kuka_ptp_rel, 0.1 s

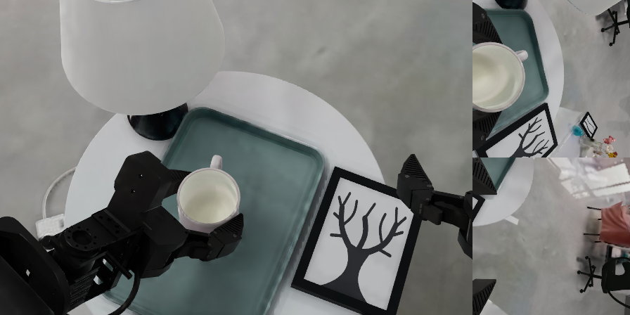R joints 4 -14 -9 -146 -32 82 -11, 479 -239 215, 80 11 -59, 15 -99 2, 108. L joints -1 27 -21 -130 26 64 -1, 435 48 106, 60 -45 -66, -60 -80 1, 83. Camera 155 -9 849, 42 4 -91, 10 -100 0

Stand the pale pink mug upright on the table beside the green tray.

L: PTP_REL {A1 -0.12, A2 -0.13, A3 -0.24, A4 0.21, A5 -0.10, A6 0.38, A7 0.18}
L: GRIP(42.4)
